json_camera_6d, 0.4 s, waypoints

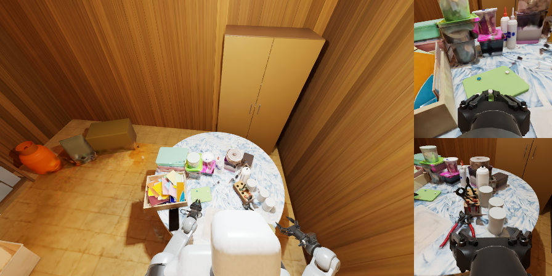R 497 546 1059, -29 -14 95, 93 -28 24, 89. L -70 508 1311, 15 -26 96, 97 24 -8, 12. Camera 1334, 1 -69 -72
{"right": {"position": [0.497, 0.546, 1.059], "rotation": [-0.230, -0.950, -0.211, 0.929, -0.279, 0.244], "gripper": 0.089}, "left": {"position": [-0.070, 0.508, 1.311], "rotation": [0.210, -0.936, -0.284, 0.966, 0.243, -0.085], "gripper": 0.012}}

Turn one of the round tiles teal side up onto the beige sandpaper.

{"right": {"position": [0.497, 0.546, 1.059], "rotation": [-0.230, -0.950, -0.211, 0.929, -0.279, 0.244], "gripper": 0.089}, "left": {"position": [-0.069, 0.506, 1.310], "rotation": [0.210, -0.935, -0.286, 0.966, 0.243, -0.086], "gripper": 0.007}}
